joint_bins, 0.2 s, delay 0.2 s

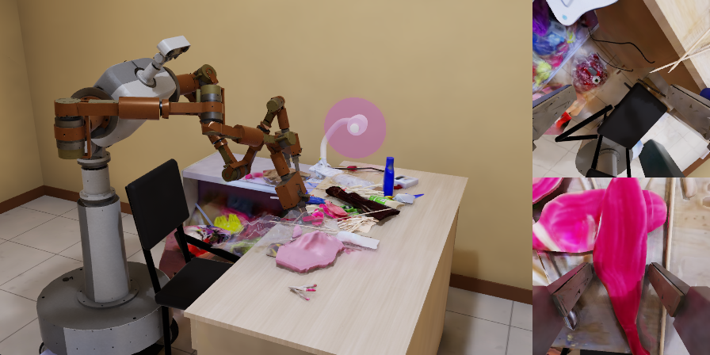R joints 44 103 -28 -41 82 64 78, 587 59 16, 42 -1 -91, 1 -100 1, 52. L joints 5 89 -99 -117 11 141 -40, 427 452 61, 23 0 -97, 63 -76 15, 84. Camera 1074 -1681 824, -32 88 -34, 94 34 0

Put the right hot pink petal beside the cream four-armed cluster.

128 128 128 129 128 128 128 110 128 128 128 128 128 128 128 254
